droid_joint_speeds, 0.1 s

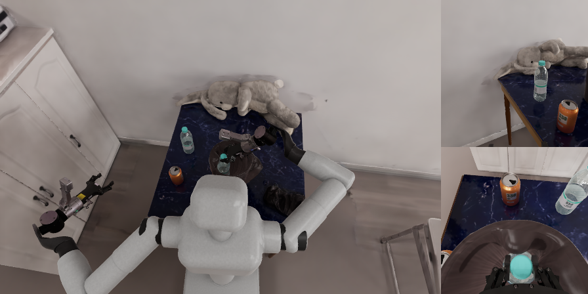R joints 91 46 -90 -101 61 36 44, 400 7 238, 0 70 -72, 100 0 0, 30. L joints 65 44 -69 -89 -57 2 -71, 256 546 236, 85 -44 -28, -46 -89 -1, 71. Camera -195 -17 1263, 54 3 -84, 5 -100 -1

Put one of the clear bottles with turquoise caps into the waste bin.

[-0.07, 0.00, -0.04, 0.00, -0.03, -0.09, -0.07, 1.00, 0.00, 0.00, 0.00, 0.00, 0.00, 0.00, 0.00, 0.00]
